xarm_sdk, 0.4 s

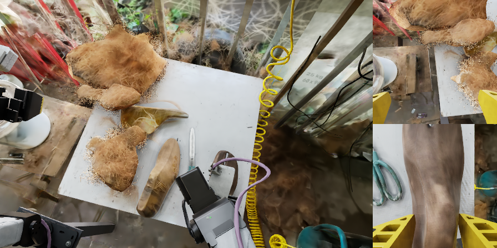R 236 -136 91, 33 -13 -93, 4 -99 15, 45. L 282 353 308, 49 0 -87, 0 -100 0, 94. Camera 158 -73 762, 36 12 -93, 31 -95 0
right.set_servo_cartesian([236.4, -136.3, 91.0, 170.8, -18.9, 5.3])
right.set_gripper_position(407)
left.set_servo_cartesian([282.5, 352.5, 308.4, 179.7, -29.4, 0.3])
left.set_gripper_position(850)

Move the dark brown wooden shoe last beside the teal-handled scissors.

right.set_servo_cartesian([238.7, -133.6, 93.9, 171.5, -19.5, 5.3])
right.set_gripper_position(0)
left.set_servo_cartesian([282.4, 352.5, 308.5, 179.7, -29.4, 0.2])
